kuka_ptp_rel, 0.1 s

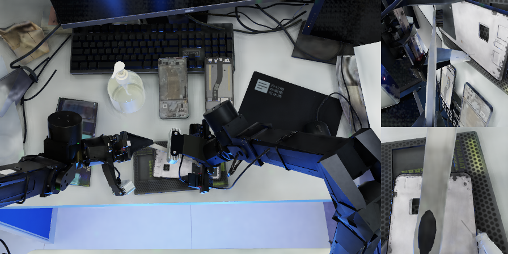R joints 36 107 54 -8 -30 -45, 271 -3 17, 2 65 -76, 100 -5 -2, 74. L joints -17 90 29 27 50 139, 292 78 93, 27 -89 -37, 20 43 -88, 7. Camera -2 -4 866, 39 -2 -92, -1 -100 1

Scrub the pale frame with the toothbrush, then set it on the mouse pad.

R: GRIP(33.4)
L: PTP_REL {A1 3.09, A2 -0.23, A3 -1.15, A4 -0.24, A5 2.39, A6 -0.07}
L: GRIP(0.2)
